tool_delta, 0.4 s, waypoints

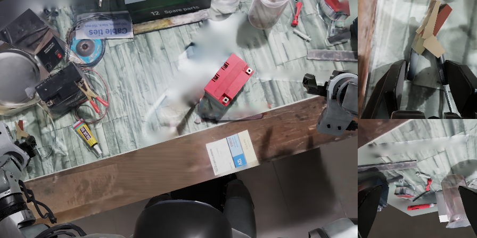R 276 691 168, 4 93 37, -98 -5 21, 81. L -453 851 54, -22 86 46, 91 1 42, 43. Camera 864, -5 99 13, 100 5 0

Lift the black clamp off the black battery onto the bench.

R500500500500500500501 L510501483499503499493
